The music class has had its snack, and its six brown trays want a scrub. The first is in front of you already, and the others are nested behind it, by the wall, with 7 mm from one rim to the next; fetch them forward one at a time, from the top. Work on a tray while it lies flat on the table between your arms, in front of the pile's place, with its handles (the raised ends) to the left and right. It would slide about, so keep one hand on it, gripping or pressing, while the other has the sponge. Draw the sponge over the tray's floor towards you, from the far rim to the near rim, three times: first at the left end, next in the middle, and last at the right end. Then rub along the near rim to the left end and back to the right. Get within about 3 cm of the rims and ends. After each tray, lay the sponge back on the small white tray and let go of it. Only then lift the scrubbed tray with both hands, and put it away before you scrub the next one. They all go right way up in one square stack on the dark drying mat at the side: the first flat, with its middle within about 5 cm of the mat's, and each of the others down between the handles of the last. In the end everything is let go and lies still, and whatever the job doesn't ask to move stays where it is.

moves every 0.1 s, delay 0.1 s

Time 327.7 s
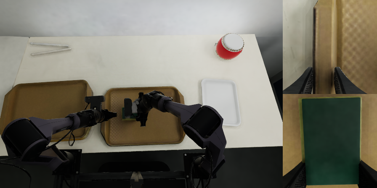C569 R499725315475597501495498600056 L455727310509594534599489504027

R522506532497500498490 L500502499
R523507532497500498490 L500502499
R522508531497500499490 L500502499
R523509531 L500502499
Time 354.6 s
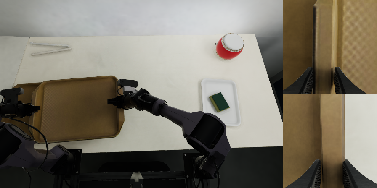C569 R474705320459588524591540509025 L372708310511594532599485509027

R458505493497502499490 L453500502501502502490
R458504492497502499490 L454500501501502502490
R458504492496502499490 L454500501501502502490
R458504492496502499490 L454500501501502502490
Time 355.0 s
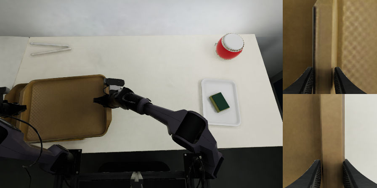C569 R459705321459588524591540510025 L357708310511594533598485509027

R458504492496502499490 L453500501500502503490
R459504491497502499490 L454500501500502503490
R473504491497503499490 L468501500500502502490
R476506491497503499490 L471503500500502502490
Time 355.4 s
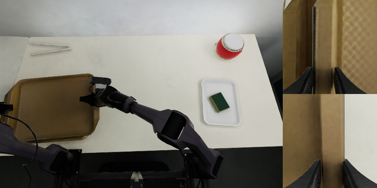C569 R446705322459588524591540510025 L344708311512594533598485509027

R476508491497502499490 L472505500500502502490
R475508492497502499490 L471505501500502503490
R484507492497502499490 L480504501500502503490
R492511491497502499490 L487508501500502503490
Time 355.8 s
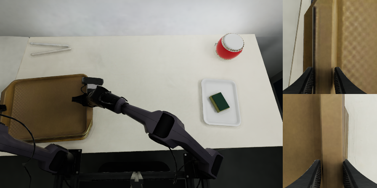C569 R439706322459588523591540510025 L337710311512594533598484509027

R496515491497503499490 L492511501501502503490
R497517492497503499490 L492512501501502503490
R497517492497502500490 L492512502501502503490
R497517493498502500490 L493512503501502503490
